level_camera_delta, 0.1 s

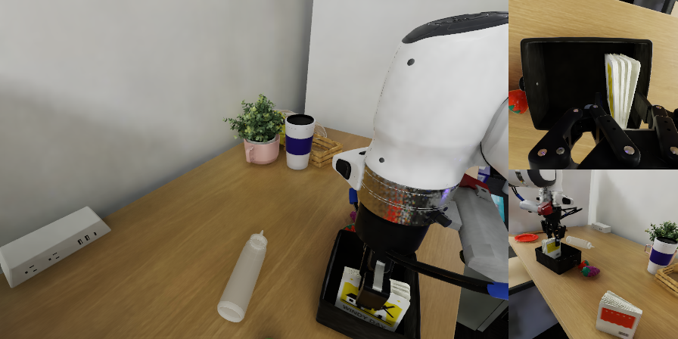R 158 357 218, 0 100 -1, -45 0 -89, 48. Camera 443, -2 54 84, 100 3 0

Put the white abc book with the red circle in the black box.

R501497501500500500501
